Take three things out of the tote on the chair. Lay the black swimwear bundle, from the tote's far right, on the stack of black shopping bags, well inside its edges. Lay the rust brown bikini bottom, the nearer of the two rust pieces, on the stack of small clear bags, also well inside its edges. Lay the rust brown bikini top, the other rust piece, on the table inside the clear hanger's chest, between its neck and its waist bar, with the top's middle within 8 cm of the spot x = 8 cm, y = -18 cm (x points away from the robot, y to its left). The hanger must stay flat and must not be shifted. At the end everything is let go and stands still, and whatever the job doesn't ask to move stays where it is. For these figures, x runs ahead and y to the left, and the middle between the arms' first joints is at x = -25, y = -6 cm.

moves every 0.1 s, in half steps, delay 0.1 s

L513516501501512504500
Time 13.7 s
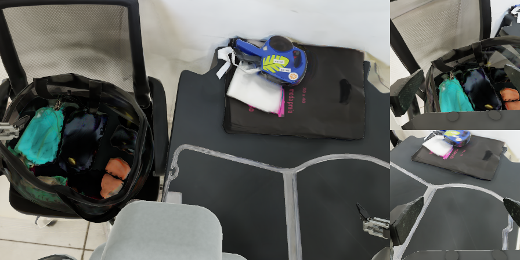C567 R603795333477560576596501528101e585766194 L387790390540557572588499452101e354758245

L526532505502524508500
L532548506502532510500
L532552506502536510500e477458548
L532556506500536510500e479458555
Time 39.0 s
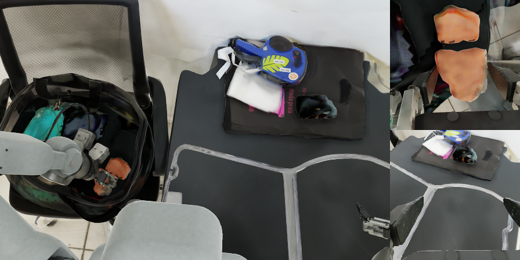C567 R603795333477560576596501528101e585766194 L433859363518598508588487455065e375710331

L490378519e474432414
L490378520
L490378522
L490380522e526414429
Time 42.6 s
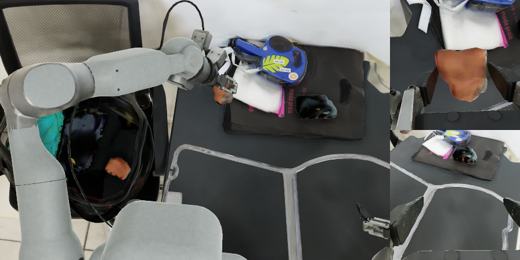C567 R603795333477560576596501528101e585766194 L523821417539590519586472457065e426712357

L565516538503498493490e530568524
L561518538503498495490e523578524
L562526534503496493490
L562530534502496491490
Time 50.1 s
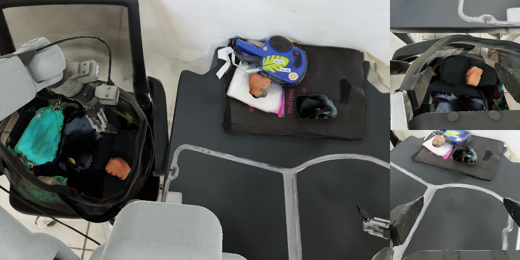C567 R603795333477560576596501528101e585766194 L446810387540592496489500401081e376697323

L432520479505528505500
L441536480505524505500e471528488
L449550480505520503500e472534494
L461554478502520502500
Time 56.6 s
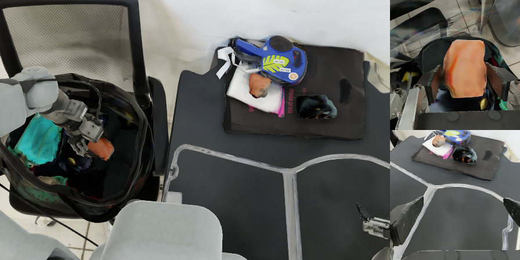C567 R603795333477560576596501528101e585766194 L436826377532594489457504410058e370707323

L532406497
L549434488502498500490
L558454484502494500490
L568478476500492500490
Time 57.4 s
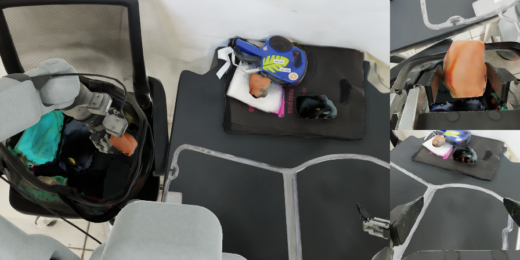C567 R603795333477560576596501528101e585766194 L455811371534594493466505406058e372699320

L572504471500496500490
L572508471500496500490
L572510473500494500490
L570510471500496500490
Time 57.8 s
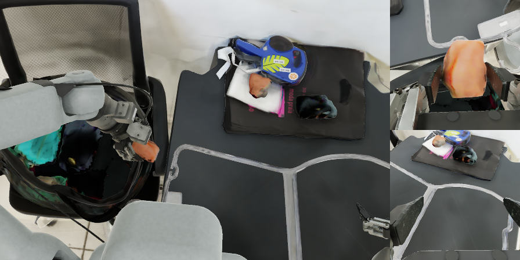C567 R603795333477560576596501528101e585766194 L469813367534594495471505404058e377698326

L568512474500496500490
L570516473500494500490
L570518473500494500490
L568520472500496500490
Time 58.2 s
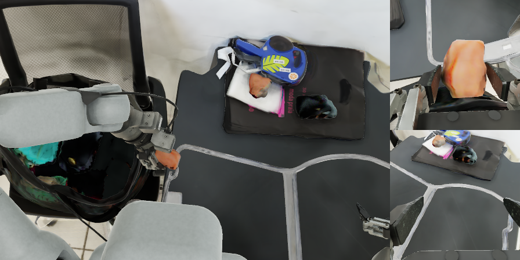C567 R603795333477560576596501528101e585766194 L483815363534594497477506403058e385698333

L568522472500496500490
L568522472498494500490e573484538
L568524472498494500490e583480536
L563528479500494502490
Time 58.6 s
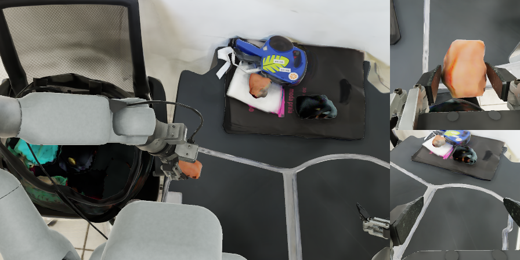C567 R603795333477560576596501528101e585766194 L498820357534594499483505402058e398698342

L561530477500494500490
L565530476500494500490e580500530
L567530476500494500490e590496528
L561530481502496502490
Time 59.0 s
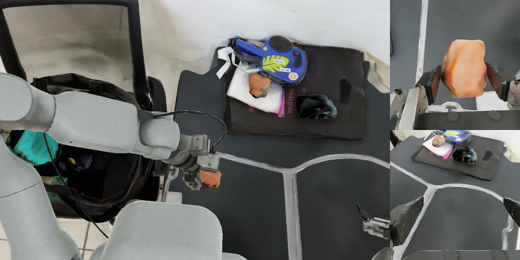C567 R603795333477560576596501528101e585766194 L509825353534594500488505401058e411698348

L559536482500494500490
L559542480500494498490
L553542481500494500490
L534526487
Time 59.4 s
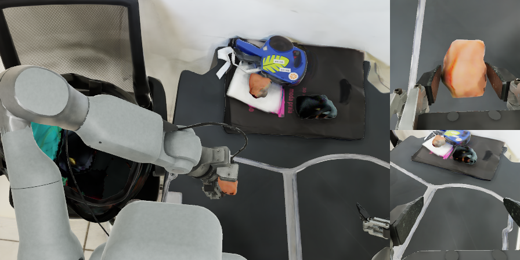C567 R603795333477560576596501528101e585766194 L519833350534594503493505400058e424702353

L525524491
L520528496
L519530492
L513526495
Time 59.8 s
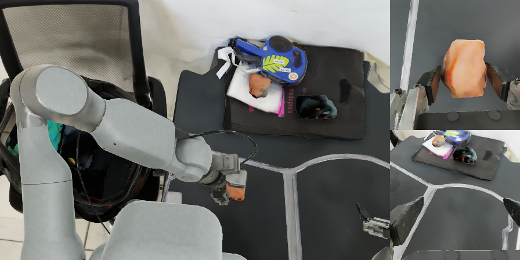C567 R603795333477560576596501528101e585766194 L524839348534594503493505400058e430708356

L512518498e504528511
L508516498e498528511
L510512500
L508514500
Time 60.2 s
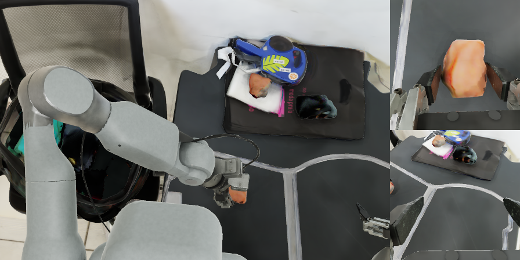C567 R603795333477560576596501528101e585766194 L525842347533594503493505400058e432712358

L508514500
L508514498
L504510501
L504504501e495514503
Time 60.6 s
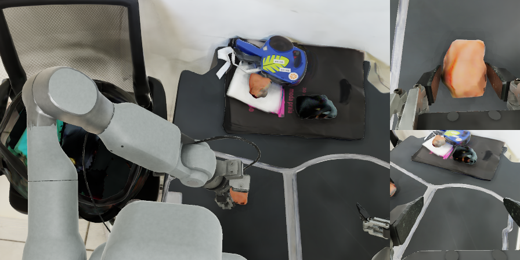C567 R603795333477560576596501528101e585766194 L526845347534594503494505400058e433714359

Le493512504
L504498501
L504498501
L504498501
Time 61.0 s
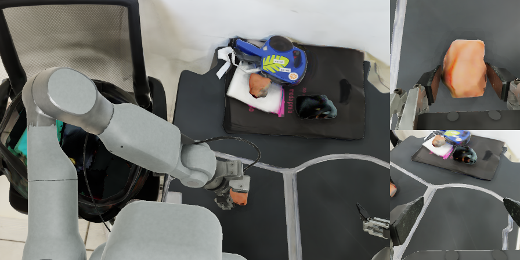C567 R603795333477560576596501528101e585766194 L526845347533594503493505400058e432716359

hold
hold
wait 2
L500500500500500500517
L500500500500500500517
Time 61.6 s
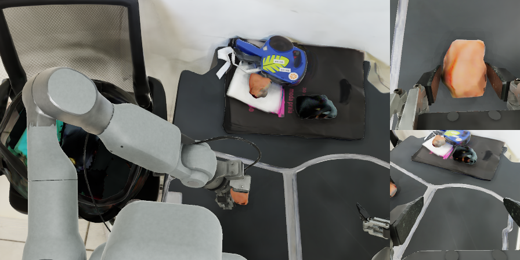C567 R603795333477560576596501528101e585766194 L527845347534594503493505400058e432716359

L500500500500500500515
L498502500500500500505
hold
hold
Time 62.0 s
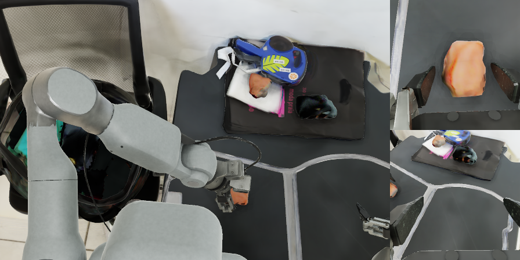C567 R603795333477560576596501528101e585766194 L527845347534594503493505400073e432715359

hold
L494480501
L488460500
L483430497
L478412494
L474398495
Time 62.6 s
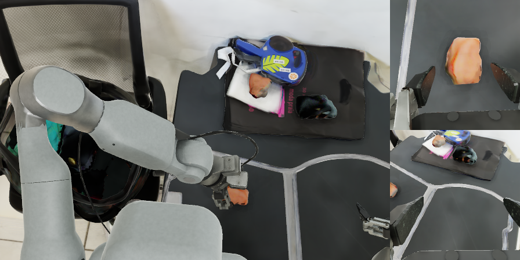C567 R603795333477560576596501528101e585766194 L524836347533594503494505400073e427709356

L473394495e458402443
L474402495e468400435
L473412499
L480440500
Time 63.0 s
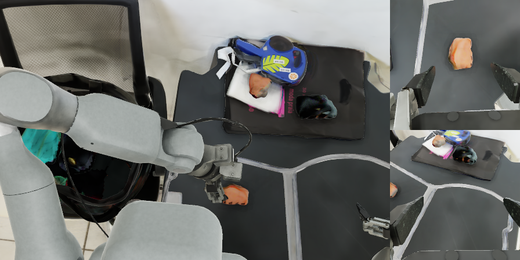C567 R603795333477560576596501528101e585766194 L519817346534594502494505400073e419693347

L489462498e501446457
L495484495e514460470
L494496501
L497502496
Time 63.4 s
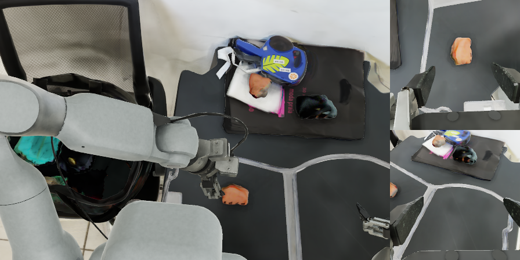C567 R603795333477560576596501528101e585766194 L517810347534594503494506400073e417684340

L499500496
L499500496
L497500496
hold
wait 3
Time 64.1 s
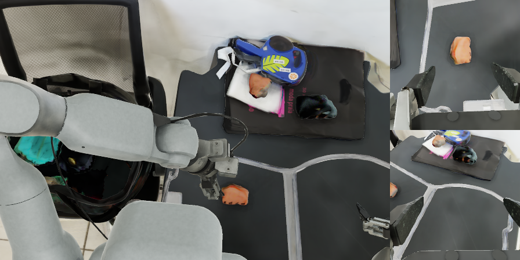C567 R603795333477560576596501528101e585766194 L516810346534594503493505400073e417684340

hold
hold
hold
hold
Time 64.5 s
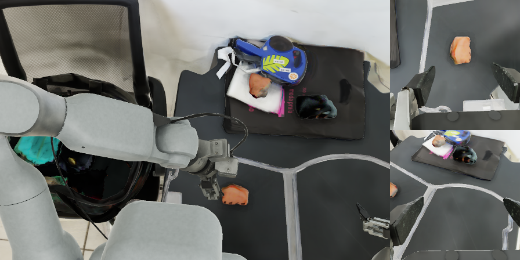C567 R603795333477560576596501528101e585766194 L516810346534594503493505400073e417684340

hold
hold
hold
hold
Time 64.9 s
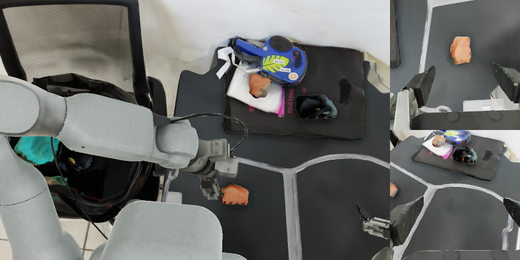C567 R603795333477560576596501528101e585766194 L516810346534594503493505400073e417684340

hold
hold
hold
hold
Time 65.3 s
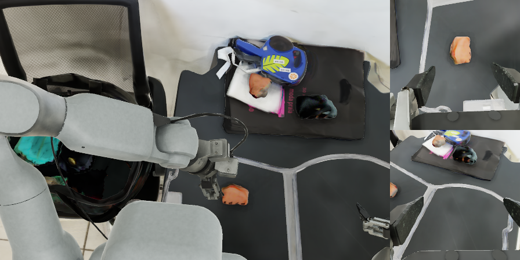C567 R603795333477560576596501528101e585766194 L516810346534594503493505400073e417684340

done
